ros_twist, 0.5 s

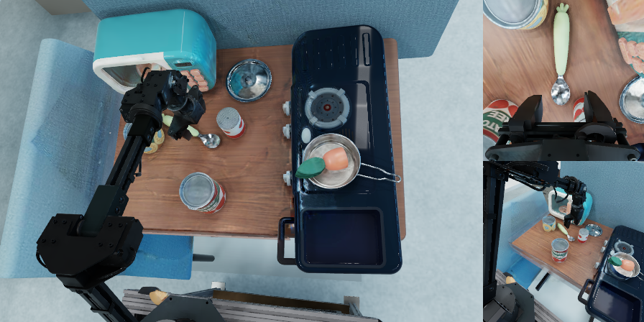R 396 27 86, -2 5 -100, 94 -34 -3, 46. Camera 162 -243 747, 23 23 -94, 11 -97 -21

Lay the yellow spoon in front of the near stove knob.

twist: {linear: {x: 0.006, y: 0.050, z: -0.065}, angular: {x: -0.05, y: -0.01, z: -0.08}}
gripper: {position: 0.046}
